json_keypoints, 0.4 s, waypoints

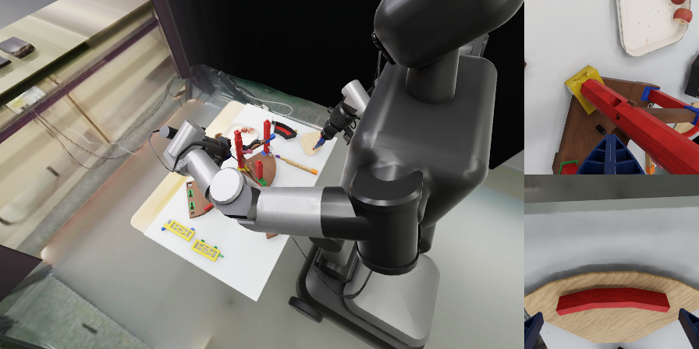R 207 -310 46, 29 -1 -96, 3 100 0, 102. L 468 22 152, -7 -56 -82, -6 -82 57, 0. Camera 104 436 910, 24 -45 -86, -88 -47 0
{"right": {"points": [172.9, -308.8, 160.7, 205.4, -371.2, 46.0, 209.3, -249.5, 45.5]}, "left": {"points": [476.9, 89.0, 251.4, 467.5, 13.4, 158.1, 468.7, 29.9, 146.8]}}

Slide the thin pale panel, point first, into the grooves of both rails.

{"right": {"points": [179.6, -307.7, 140.7, 212.9, -369.9, 26.0, 216.1, -247.8, 25.7]}, "left": {"points": [476.7, 88.8, 251.4, 467.5, 13.3, 158.1, 468.7, 29.8, 146.8]}}
